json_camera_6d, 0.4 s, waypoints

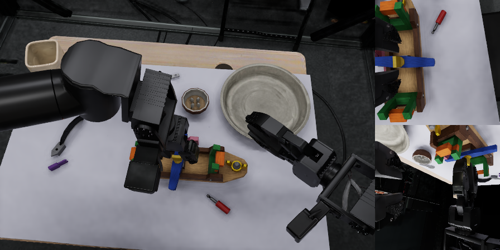R 131 -1 610, -70 -52 49, -26 -46 -85, 26. L -24 72 686, 13 43 89, -97 -12 20, 33. Camera 759, 0 -41 -91
{"right": {"position": [0.131, -0.001, 0.610], "rotation": [-0.663, 0.725, -0.185, -0.261, -0.457, -0.850], "gripper": 0.026}, "left": {"position": [-0.024, 0.072, 0.686], "rotation": [-0.197, 0.893, -0.404, -0.972, -0.124, 0.201], "gripper": 0.033}}

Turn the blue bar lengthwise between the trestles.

{"right": {"position": [0.131, -0.001, 0.610], "rotation": [-0.664, 0.724, -0.187, -0.260, -0.457, -0.851], "gripper": 0.025}, "left": {"position": [-0.022, 0.081, 0.706], "rotation": [-0.196, 0.894, -0.404, -0.972, -0.123, 0.201], "gripper": 0.034}}
